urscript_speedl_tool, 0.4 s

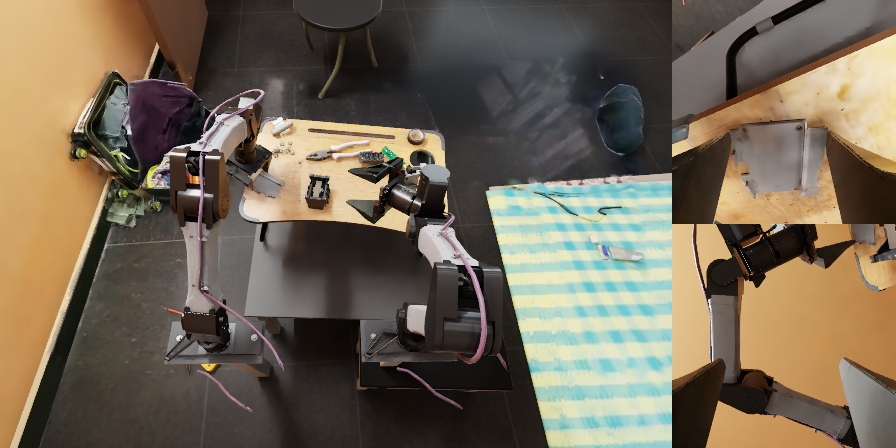R 57 700 465, -77 22 60, 0 94 -35, 87. L -219 876 609, -18 98 12, 51 -1 86, 70. Camera 892, 2 89 46, 100 -2 0

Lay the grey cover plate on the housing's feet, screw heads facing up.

speedl(in_tool([0.000, 0.000, 0.000, 0.00, 0.00, 0.00]), a=5) # right
rq_move(0) # right
speedl(in_tool([0.044, 0.044, -0.104, -0.24, 0.11, -0.05]), a=5) # left
rq_move(168) # left
